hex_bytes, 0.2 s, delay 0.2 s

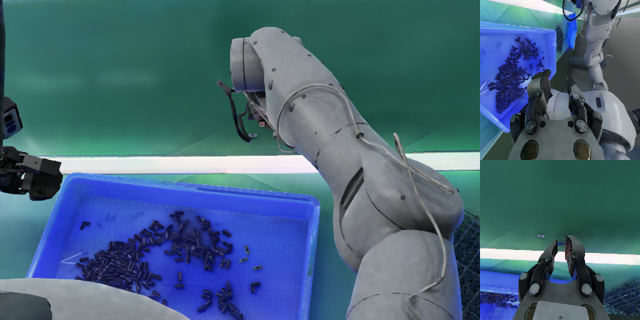R -28 815 594, 0 96 27, 100 0 -1, 14. L -355 649 410, 95 31 -1, 31 -95 0, 28. Camera 858, -10 84 54, 99 12 0

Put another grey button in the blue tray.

60578E64784082A715FFF800800800800800800C41
